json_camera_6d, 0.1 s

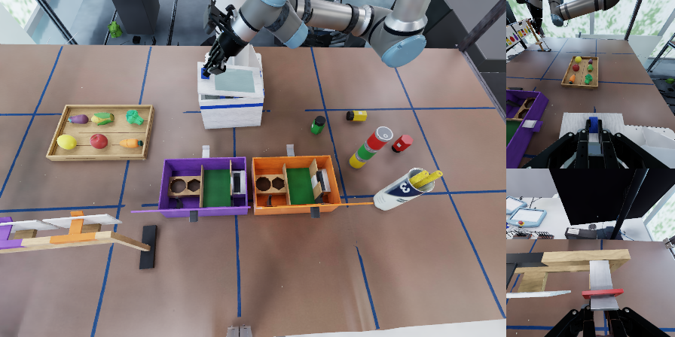R -798 155 552, -1 81 59, -99 6 -10, 20. L -154 -326 780, -67 38 64, -10 -90 43, 19. Camera 793, 5 -43 -90
{"right": {"position": [-0.798, 0.155, 0.552], "rotation": [0.116, 0.587, -0.801, -0.993, 0.061, -0.099], "gripper": 0.020}, "left": {"position": [-0.154, -0.326, 0.780], "rotation": [-0.736, -0.226, -0.638, -0.096, -0.898, 0.429], "gripper": 0.019}}

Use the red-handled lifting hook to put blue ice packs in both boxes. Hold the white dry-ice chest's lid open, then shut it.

{"right": {"position": [-0.799, 0.143, 0.551], "rotation": [0.112, 0.689, -0.716, -0.994, 0.065, -0.093], "gripper": 0.001}, "left": {"position": [-0.142, -0.335, 0.760], "rotation": [-0.694, -0.249, -0.675, -0.096, -0.898, 0.430], "gripper": 0.000}}
